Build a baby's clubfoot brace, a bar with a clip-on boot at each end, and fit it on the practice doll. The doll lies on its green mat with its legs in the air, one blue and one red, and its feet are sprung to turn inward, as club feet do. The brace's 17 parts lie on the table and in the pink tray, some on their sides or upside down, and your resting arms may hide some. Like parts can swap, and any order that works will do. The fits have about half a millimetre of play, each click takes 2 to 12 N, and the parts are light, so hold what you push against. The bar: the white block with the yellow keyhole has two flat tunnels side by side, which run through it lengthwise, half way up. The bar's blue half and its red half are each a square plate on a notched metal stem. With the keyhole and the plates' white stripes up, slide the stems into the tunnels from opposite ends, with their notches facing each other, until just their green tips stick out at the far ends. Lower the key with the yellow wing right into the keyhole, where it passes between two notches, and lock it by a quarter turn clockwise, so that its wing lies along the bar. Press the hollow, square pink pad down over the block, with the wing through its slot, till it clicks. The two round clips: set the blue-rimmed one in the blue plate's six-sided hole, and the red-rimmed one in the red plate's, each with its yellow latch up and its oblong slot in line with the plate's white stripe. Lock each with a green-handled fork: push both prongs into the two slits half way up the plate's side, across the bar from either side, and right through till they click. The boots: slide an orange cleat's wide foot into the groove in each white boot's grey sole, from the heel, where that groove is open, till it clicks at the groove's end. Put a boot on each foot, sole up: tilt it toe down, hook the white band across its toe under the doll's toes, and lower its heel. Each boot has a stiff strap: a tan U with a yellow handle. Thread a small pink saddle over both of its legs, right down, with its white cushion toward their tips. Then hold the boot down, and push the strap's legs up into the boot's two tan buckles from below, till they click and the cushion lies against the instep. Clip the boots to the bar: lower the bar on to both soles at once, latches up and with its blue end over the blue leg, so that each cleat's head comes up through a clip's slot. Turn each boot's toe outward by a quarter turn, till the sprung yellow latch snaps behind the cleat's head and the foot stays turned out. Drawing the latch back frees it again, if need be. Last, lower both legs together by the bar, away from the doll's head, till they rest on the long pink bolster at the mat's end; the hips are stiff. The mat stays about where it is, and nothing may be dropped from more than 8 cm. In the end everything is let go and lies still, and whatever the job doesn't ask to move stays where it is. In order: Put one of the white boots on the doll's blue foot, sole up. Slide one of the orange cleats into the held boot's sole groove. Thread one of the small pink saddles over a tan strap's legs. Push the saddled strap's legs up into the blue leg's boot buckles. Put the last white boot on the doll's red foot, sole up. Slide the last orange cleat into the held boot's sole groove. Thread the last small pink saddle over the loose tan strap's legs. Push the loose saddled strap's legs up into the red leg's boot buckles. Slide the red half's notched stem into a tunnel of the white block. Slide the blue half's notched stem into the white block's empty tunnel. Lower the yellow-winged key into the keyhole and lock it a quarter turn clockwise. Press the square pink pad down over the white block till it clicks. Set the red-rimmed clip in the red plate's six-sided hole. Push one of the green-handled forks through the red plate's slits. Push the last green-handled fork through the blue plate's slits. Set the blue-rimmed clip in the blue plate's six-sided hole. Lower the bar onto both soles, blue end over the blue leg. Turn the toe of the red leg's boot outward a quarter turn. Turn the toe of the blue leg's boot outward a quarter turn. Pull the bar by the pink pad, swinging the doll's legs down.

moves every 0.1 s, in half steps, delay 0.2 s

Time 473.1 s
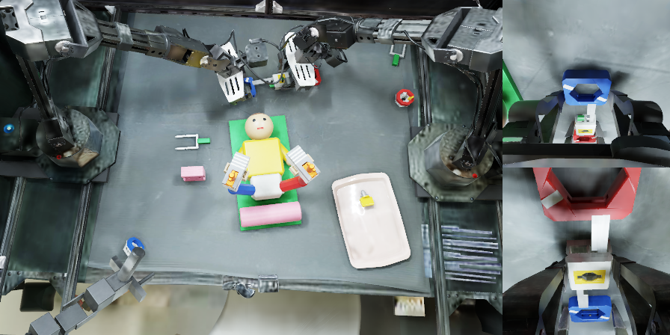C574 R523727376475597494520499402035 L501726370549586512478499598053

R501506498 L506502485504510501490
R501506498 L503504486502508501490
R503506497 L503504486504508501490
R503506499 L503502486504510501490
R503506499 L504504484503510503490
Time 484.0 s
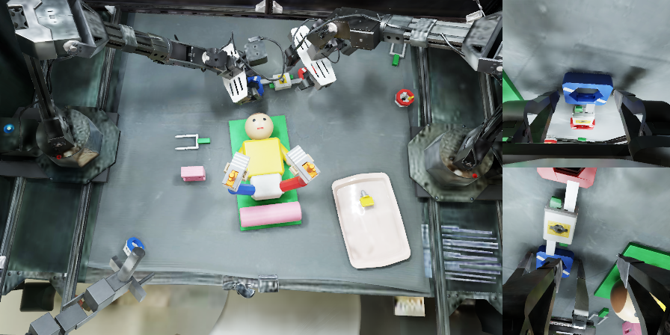C574 R528708367476597497545508411048 L507726371561578513476502597070

R500432455515468512500 L498502473498508495500
R504422446518462514500 L499502474498508493500
R505424438518460514500 L499502476498506493500
R509428439518460514500 L498502482501504492500
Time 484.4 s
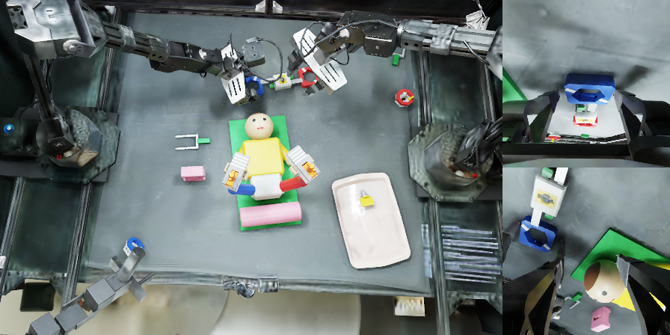C574 R529700359473596499560516421048 L507726370564576512478503598070

R514430443518460514500 L497502486504502491500
R515436444517460511500 L498500489504500491500
R517442445517460511500 L497500490502498490500
R517450446518460509500 L496502488504502480500
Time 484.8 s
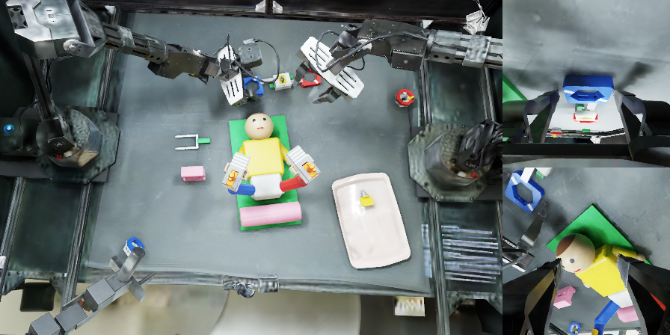C574 R532690349469595502576526441048 L507726371568572514479500598070

R517456446516460508500 L498502484506506472500
R514466448515460506500 L498504484507506464500
R513474449516460504500 L494510483509506461500
R514480454514460503500 L494510483506506474500
